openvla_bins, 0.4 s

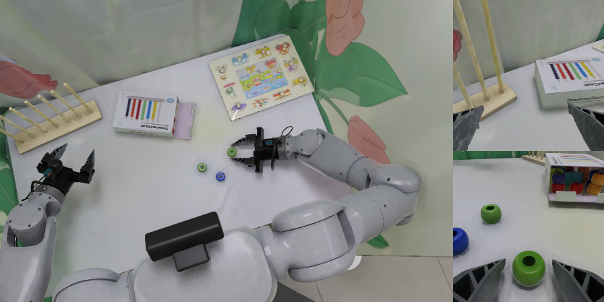R 24 3 1217, -91 5 41, 6 -96 26, 41. L -412 0 1083, 18 -72 67, 98 20 -5, 78. Camera 1195, 0 -25 -97

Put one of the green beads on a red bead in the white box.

127 129 130 129 127 127 56 128 128 128 128 128 128 255
